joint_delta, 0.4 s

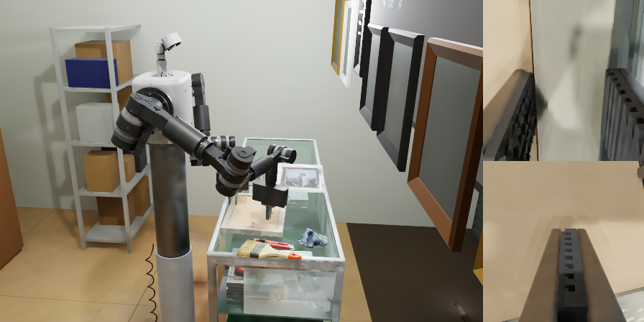R joints -28 72 16 -82 65 93 -7, 465 -191 56, -4 0 -100, 92 -40 -4, 0. L joints -98 -113 164 -95 -2 119 16, 297 -17 33, 0 -1 -100, -100 4 0, 24. Camera 511 -1779 877, -9 93 -34, 100 10 0

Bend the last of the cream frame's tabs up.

R515542486574500484270500 L500500500500500500500476
